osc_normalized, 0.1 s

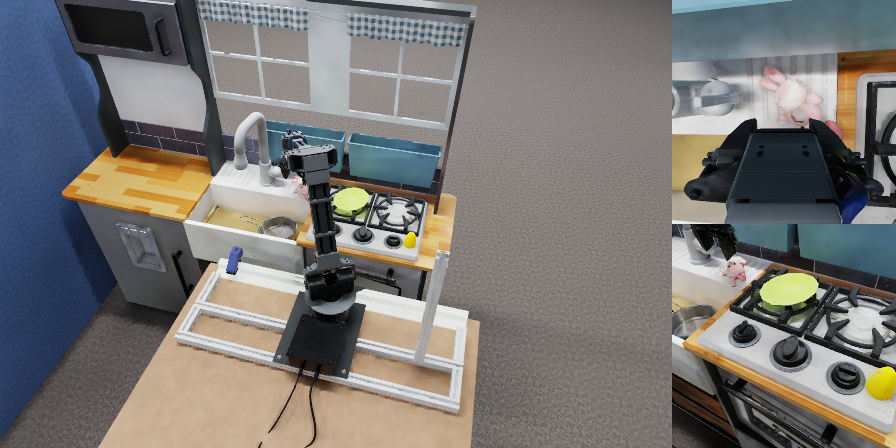R 371 206 55, 26 12 -96, -2 -99 -13, 47. Camera -605 -182 895, 69 19 -70, 27 -96 0

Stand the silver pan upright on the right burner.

[-0.046, 0.028, -0.014, 0.071, 0.096, -0.224, -0.70]
